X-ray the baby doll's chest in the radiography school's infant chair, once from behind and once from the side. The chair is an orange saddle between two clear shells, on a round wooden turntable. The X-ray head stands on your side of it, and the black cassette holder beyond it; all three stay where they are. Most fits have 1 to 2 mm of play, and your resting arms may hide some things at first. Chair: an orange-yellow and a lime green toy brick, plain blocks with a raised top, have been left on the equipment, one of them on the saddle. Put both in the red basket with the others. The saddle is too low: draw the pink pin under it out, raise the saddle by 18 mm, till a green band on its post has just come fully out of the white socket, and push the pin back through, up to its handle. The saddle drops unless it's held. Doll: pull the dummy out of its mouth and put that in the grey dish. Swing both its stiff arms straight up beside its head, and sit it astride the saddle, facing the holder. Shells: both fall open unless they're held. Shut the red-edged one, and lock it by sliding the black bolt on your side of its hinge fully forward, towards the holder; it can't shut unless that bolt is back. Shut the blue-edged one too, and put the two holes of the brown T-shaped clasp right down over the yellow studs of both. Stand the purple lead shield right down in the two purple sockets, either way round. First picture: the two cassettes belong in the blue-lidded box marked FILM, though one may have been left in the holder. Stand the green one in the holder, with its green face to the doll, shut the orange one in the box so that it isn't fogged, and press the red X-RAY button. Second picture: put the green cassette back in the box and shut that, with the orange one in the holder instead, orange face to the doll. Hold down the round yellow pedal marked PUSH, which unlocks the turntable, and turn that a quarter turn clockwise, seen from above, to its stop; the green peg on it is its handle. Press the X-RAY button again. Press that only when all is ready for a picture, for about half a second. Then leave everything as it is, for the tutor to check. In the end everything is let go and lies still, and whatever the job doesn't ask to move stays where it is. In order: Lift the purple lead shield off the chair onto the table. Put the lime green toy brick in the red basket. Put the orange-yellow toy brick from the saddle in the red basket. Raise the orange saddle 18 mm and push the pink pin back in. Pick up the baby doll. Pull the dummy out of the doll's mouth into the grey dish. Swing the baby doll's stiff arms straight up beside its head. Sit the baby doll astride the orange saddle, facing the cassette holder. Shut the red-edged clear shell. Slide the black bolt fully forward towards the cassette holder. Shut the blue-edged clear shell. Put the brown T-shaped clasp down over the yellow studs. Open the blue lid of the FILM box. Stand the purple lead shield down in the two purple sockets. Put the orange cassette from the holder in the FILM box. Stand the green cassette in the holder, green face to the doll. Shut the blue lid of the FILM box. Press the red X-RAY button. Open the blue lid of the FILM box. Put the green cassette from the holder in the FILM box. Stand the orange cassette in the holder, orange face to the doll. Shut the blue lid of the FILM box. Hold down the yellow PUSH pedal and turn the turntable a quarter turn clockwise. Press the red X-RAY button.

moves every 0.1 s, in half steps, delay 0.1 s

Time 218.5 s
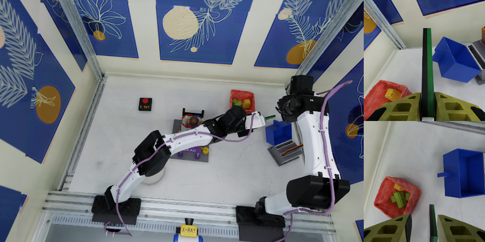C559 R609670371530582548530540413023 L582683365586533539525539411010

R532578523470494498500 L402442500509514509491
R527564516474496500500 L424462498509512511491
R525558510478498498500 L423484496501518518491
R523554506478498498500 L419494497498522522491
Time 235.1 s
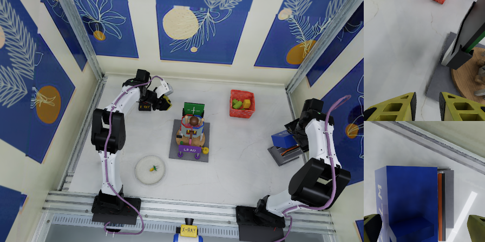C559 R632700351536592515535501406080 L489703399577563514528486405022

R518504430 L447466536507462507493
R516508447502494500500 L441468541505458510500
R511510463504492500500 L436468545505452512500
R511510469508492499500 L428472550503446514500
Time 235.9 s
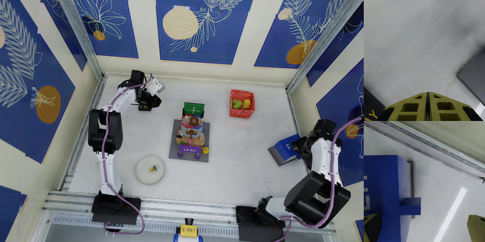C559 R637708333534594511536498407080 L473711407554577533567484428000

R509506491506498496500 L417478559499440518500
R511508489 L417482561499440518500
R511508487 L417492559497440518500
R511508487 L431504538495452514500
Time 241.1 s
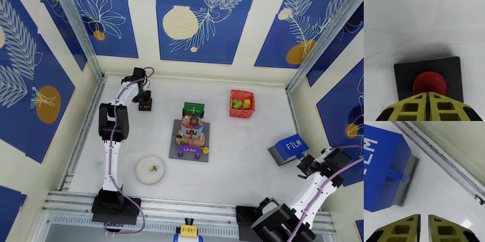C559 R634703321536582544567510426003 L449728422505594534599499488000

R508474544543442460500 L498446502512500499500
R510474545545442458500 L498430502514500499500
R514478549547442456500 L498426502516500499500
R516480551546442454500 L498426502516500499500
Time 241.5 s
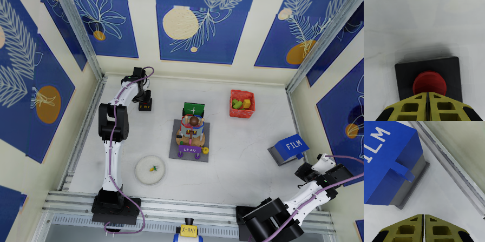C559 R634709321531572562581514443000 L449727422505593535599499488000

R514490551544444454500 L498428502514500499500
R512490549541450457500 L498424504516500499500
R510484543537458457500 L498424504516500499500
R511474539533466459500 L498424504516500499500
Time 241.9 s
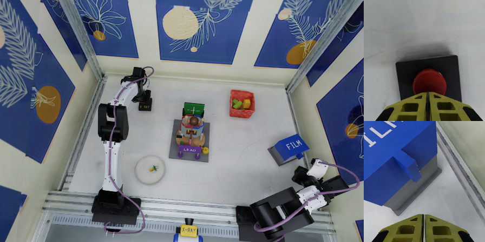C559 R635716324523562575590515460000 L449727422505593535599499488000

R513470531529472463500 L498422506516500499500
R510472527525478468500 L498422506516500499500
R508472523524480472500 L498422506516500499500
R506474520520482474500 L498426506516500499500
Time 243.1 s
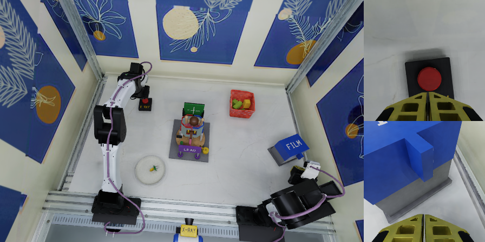C559 R634723328518549585597505477000 L449716422506591542599499488000

R505466512513492487500 L500504504
R505470510511492487500 L500504504
R503476508509494491500 L500504502
R504482504505498494500 L500504500
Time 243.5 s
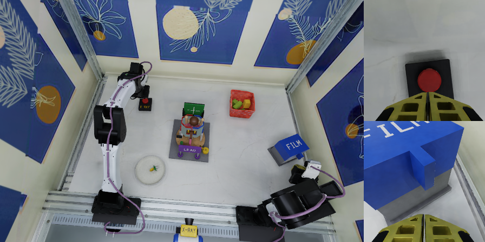C559 R635721329517545588598503480000 L449716423506590543599499488000

R504488504 L500504500
R504494502 L500506500
L500506500
L500504500
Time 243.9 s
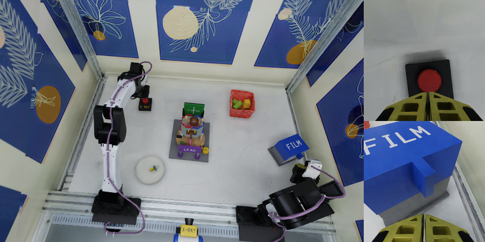C559 R635719330517542589598500481000 L449716423506590543599499488000

L500504500
L500504500
L500504500
L500504500
L500504500
L500504500
L500504500
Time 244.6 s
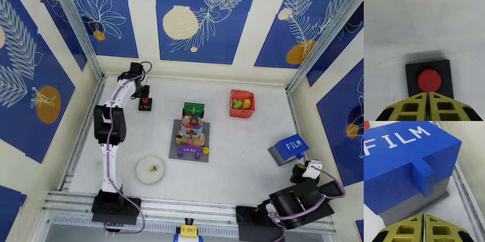C559 R635719330517542589598500481000 L449716423506590543599499488000

L500504500
L500504500
L500504500
hold
L500504500
hold
R509498515502500494500
R519494533505500488500
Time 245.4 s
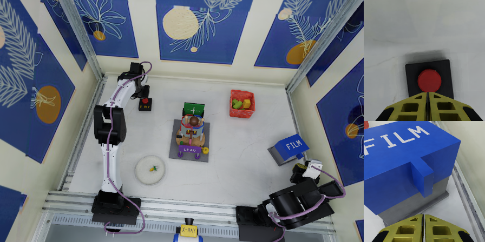C559 R635719330518542589598500480000 L449716423506590543599499488000

R514510543502498494500
R506526544500500504500
R504518528
R509506515
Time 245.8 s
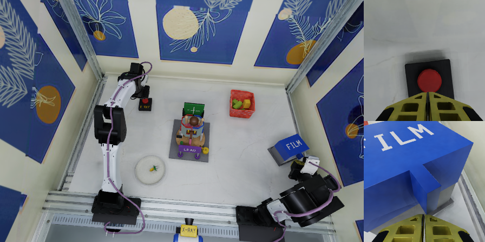C559 R636722335516543589598501482000 L449717423506590542599499488000

R499474508498502502500
R485458509493500511500
R486428523494502504500
R493412537498504498500
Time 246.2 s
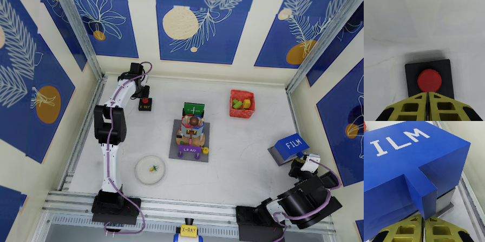C559 R636718337517543589598501480000 L449717423506590542599499488000

R494422547498506498500
R496432552496510500500
R493442561498512500500
R487450567498512502500
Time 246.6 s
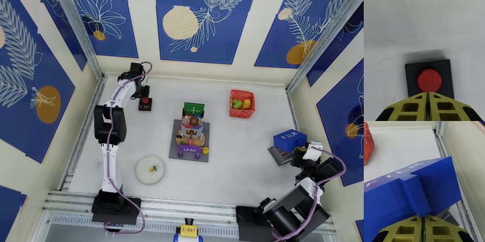C559 R633705345518542589598498482000 L449717423506590542599499488000

R494472545498512502500
R494480549498512502500
R493482559500510502500
R493482557502508500500
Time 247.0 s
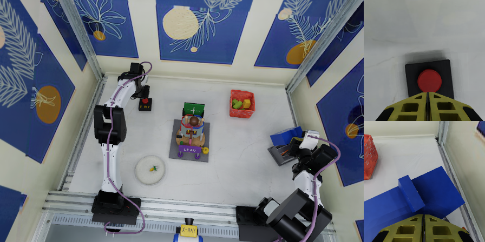C559 R629700354519542589598498480000 L449717423506590543599499488000

R491490559504506500500
R493492559506506500500
R489492563506502498500
R496490545506504498500
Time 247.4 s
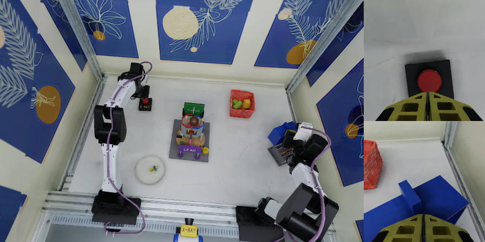C559 R625700363518542589598499481000 L449716423506590543599499488000

R499496534504504498500
R498500530
R497504532504502500500
R496504530
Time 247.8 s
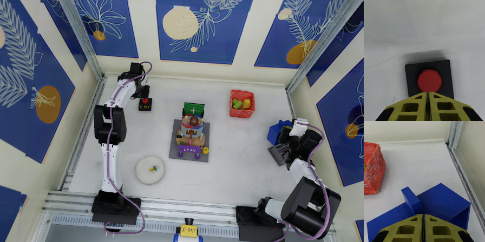C559 R623701368518542589598500481000 L449716423506590543599499488000

R496506526502502500500
R498506522
R498506522500502500500
R498506520
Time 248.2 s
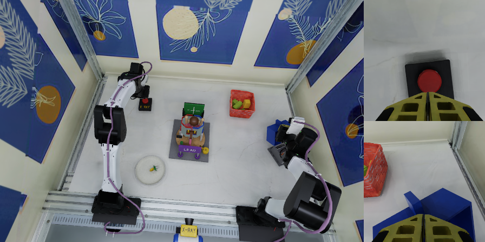C559 R622702371517542589598500481000 L449716423506590543599499488000

R500504520500502500500
R501500518
R505496516
R505492514
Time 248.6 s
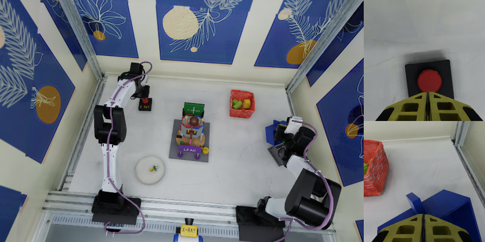C559 R621704372516543589598502482000 L449716423506590543599499488000

R505492512
R505492512
R505492512
R505492512
R503492508
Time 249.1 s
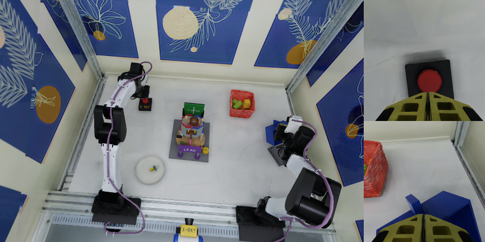C559 R621705373517543589598501481000 L449716423506590543599499488000

R502492506
R502492504
R502492502
R500494502
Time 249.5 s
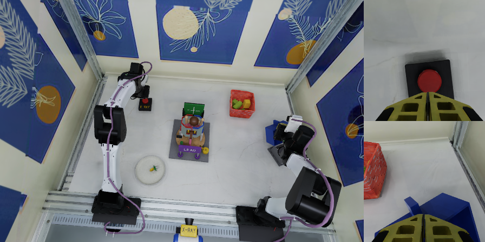C559 R621704373517543589598501481000 L449716423506590543599499488000

hold
hold
hold
R488474497500494498500
R475446494500490498500
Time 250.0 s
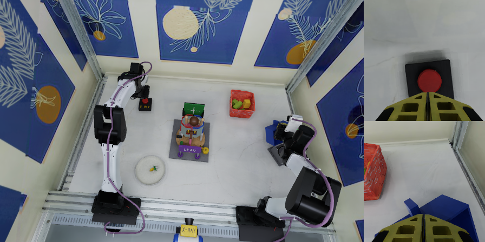C559 R621704374517542589598501481000 L449717423506590542599499488000

R446444498496476496500
R420454503494464495500
R420488501488464497500
R411516495482458497500
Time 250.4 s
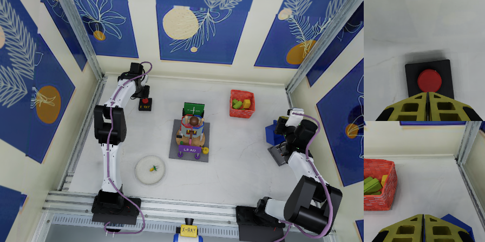C559 R616692377511538592599498489000 L449717423506590542599499488000

R405518494482452497500
R421512492486460497500
R415506495488456497526
R409512493486452495526
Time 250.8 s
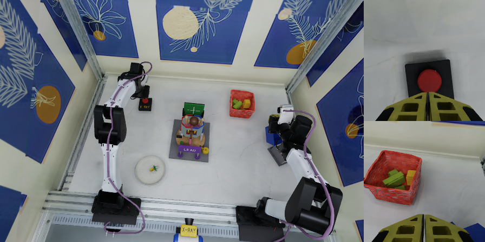C559 R605692378496542591600495507004 L449717423506590542599499488000

R421514492486460497517
R415518493486456497500
R411526491482452497500
R425528488484460497500
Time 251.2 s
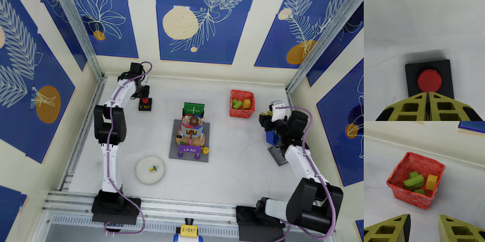C559 R594690380481544588597492525025 L449717423506590542599499488000

R417524487484456497500
R410524485484452497500
R423522486484458497500
R418520485484456497500
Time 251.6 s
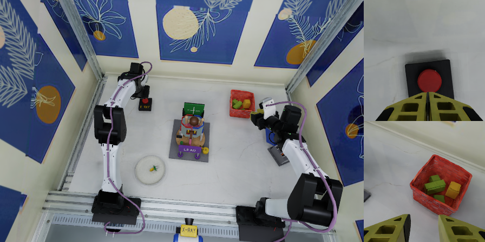C559 R583690382466547582590490543025 L449717423506590542599499488000

R412522481482452495500
R426522482484460497500
R420524480482456497500
R416526477480452498500
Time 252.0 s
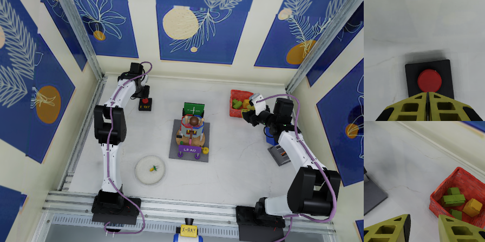C559 R572689383454550573580488559025 L449717423506590542599499488000

R426524478482458499500
R419522473482456497500
R415522469480452498500
R429520472480460498500
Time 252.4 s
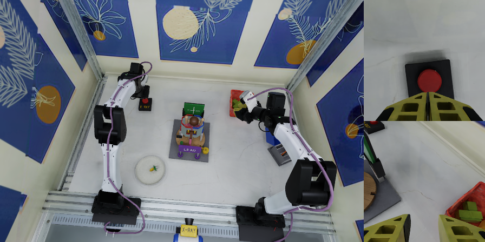C559 R562689385443553563568487572025 L449717423506590542599499488000

R423522470480456498500
R421524464478452498500
R433524467478458500500
R431522466478456500500
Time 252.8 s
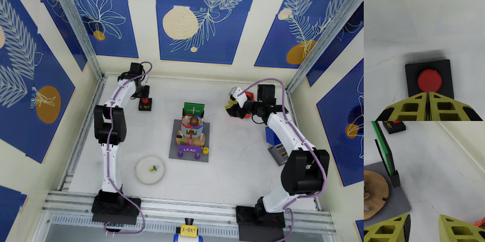C559 R551688387435557550552486584025 L449717423506590542599499488000

R435520463476458498500
R433516469476460498500
R439518465476462498500
R453522462474468500500
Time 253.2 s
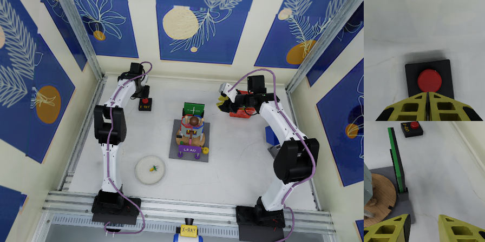C559 R541686390429559538537486592025 L449717423506590542599499488000

R463522463474472500500
R471522462476476502500
R473522460476480502500
R475520460476480502500
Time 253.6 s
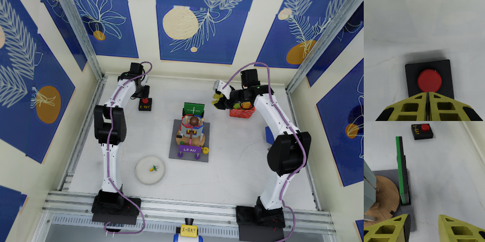C559 R536686391427562530528486595025 L449717423506590542599499488000

R475520464476482502500
R475520466476482504500
R477522462476482504500
R483522459476484504500
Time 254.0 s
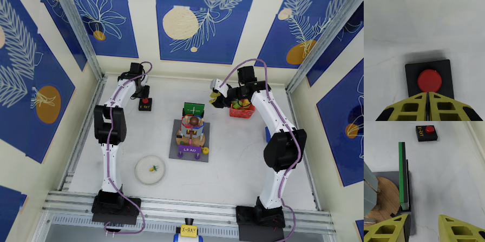C559 R533685392427563526523487596025 L449717423506590542599499488000

R487522459476488504500
R491520459478490504500
R493520460478490504500
R493520462478490504500
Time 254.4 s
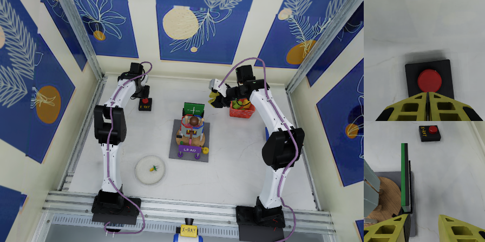C559 R532686392426563524521488597025 L449717423506590542599499488000

R491520463480490504500
R493520464480492504500
R496516470484496503500
R498512480488498501500
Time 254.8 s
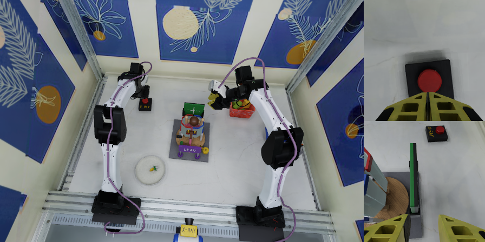C559 R531686390425563519518492598025 L449717423506590542599499488000

R501510488492500501500
R501512492
R502510496
R502508498
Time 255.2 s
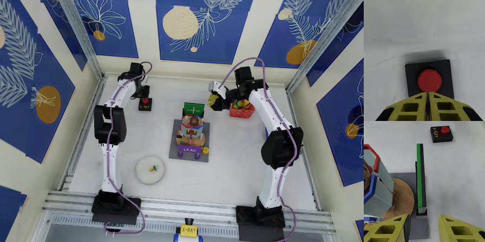C559 R531687388424563515517496599025 L449717423506590542599499488000

hold
hold
hold
hold
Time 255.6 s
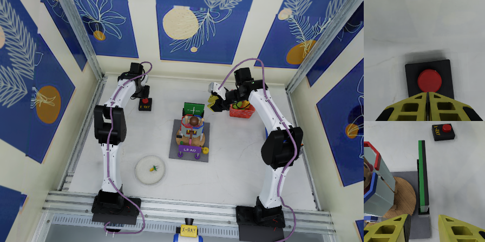C559 R531688387424563515517497599025 L449717423506590542599499488000

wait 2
R488508503500498500500
R478516506498496498500
R472524506498494498500
R479520510
R483510513502496500500
R487498515
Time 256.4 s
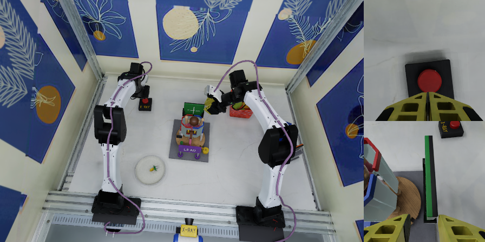C559 R528693386424565510514501599025 L449717423506590542599499488000

R483496515504498500500
R481498516
R481502516504496500500
R483504515
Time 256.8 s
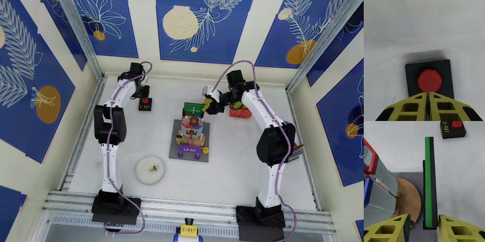C559 R525694386424565508512502599025 L449717423506590542599499488000

R487500515
R491496513
R495492514
R497490514
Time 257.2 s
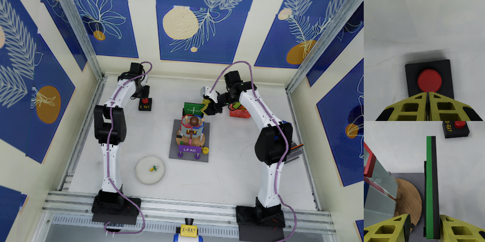C559 R524696386424565507511502599025 L449717423506590542599499488000

R497490514
R497490514
R497492514
R499496510
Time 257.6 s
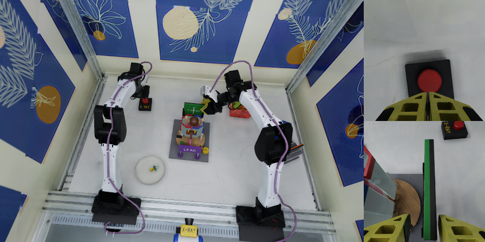C559 R524695387424565508511501599025 L449717423506590542599499488000

R498500506
hold
hold
hold
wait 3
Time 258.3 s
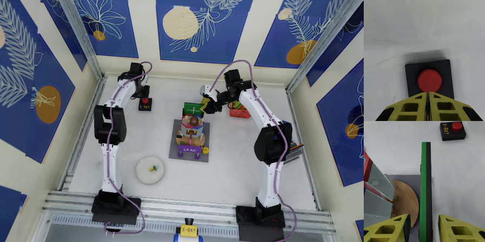C559 R523695388424564508511501599025 L449717423506590542599499488000

hold
hold
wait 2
R500500500500498500475
R500500500500498500475
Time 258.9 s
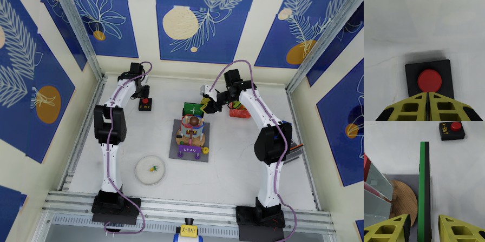C559 R523695388424565509511500599017 L449717423506590542599499488000

R502500498500498500491
R502500498500500500492
R502500498500500500492
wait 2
R502496498
R504490496502500502492
R504486496
R504480496
R503476494504500502492
R503472494506500502492
R503466494506500502491
R503460492508500503492
R503458492508500503491
R505452490510500503491
R505446490512500503491
R505444490512500503492
R505438488512500505491
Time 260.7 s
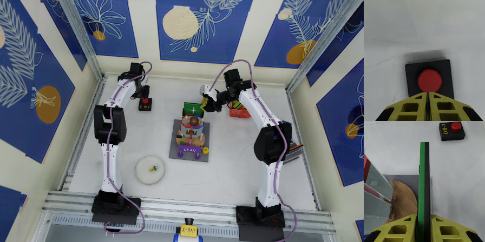C559 R523694388424565509511500599010 L449717423506590542599499488000

R505436488514500505491
R505438488514500505491
R505436488514500505491
R505438488514500505491
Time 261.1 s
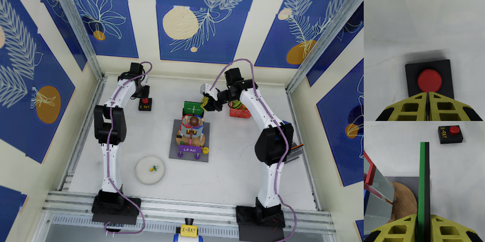C559 R523691388424564510511498599010 L449717423506590542599499488000

R505444490512500505491
R505442490512500505491
R505442488514500505491
R505440488514500505491
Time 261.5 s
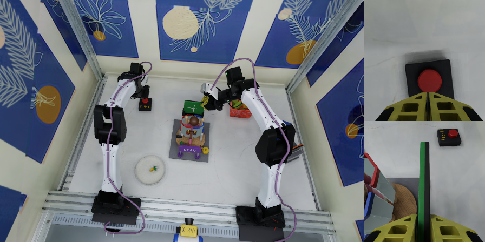C559 R523689388424564511511496599010 L449717423506590542599499488000

R505442488514500505491
R505448490512500503491
R503458492510500503491
R503462492508500503491
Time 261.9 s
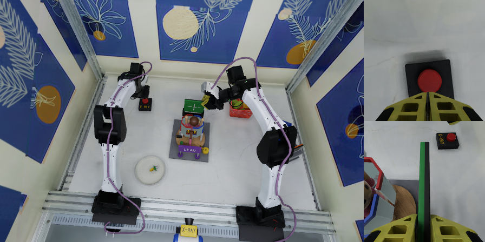C559 R523687387423563512511494599010 L449717423506590542599499488000

R503462492508500503491
R503462492508500503491
R503464492508500503491
R503472494506500502491
R502488496
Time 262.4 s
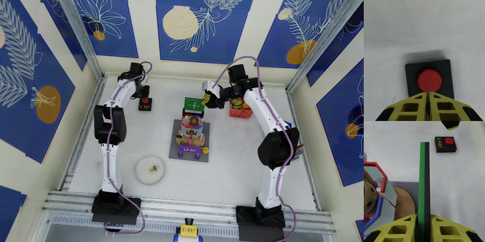C559 R524682386423562515511491599010 L449717423506590542599499488000

R502506500
R500512502
R500512502
R500510500
R500510502
R500510500
R500510500
R500510500
R500508502
R500508502
R500508500
R500508502
R500508502
R500508500
R500506500
R500506500
R500506500
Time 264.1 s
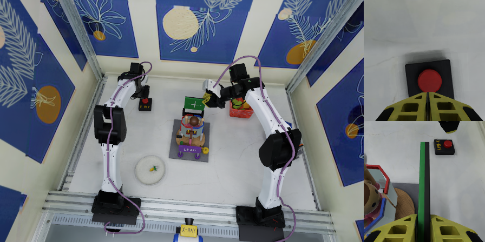C559 R524681386423561515511490599010 L449717423506590542599499488000

R500504500
hold
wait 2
R520470502500516504491
R543442505500532506491
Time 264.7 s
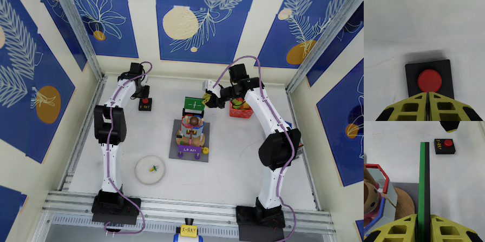C559 R524682386423562515511490599010 L449717423506590542599499488000

R560426497503546508491
R574402492511556509491
R575404490515558511491
R572412494519558512491
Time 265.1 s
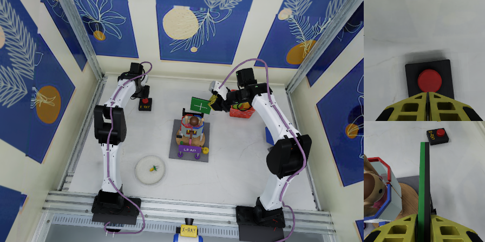C559 R532680382426563525530497595010 L449717423506590542599499488000

R572430498519560512491
R574444498517562511491
R576446500519562510491
R576440502521562510491
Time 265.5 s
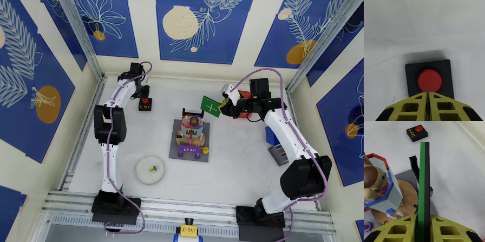C559 R542678377434561543554499584010 L449717423506590542599499488000

R578438502523562510491
R580438501523564510491
R582440501523564510491
R582442501523564510491
